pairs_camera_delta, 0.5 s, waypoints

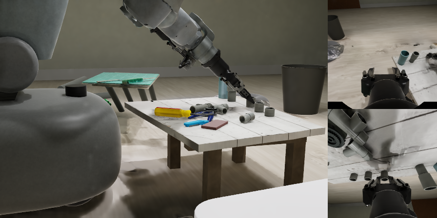R 271 -29 1271, 70 68 20, -8 -19 98, 28. L 103 -187 1546, 70 69 20, 9 19 -98, 65. Camera 459, 0 -98 -19

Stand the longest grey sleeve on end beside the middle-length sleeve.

R: position x=+0 y=+7 z=+2 rotation rx=-0.1 ry=-0.3 rz=+0.1 grip=-4 | L: position x=+0 y=-1 z=+0 rotation rx=+0.0 ry=-0.1 rz=-0.1 grip=+1
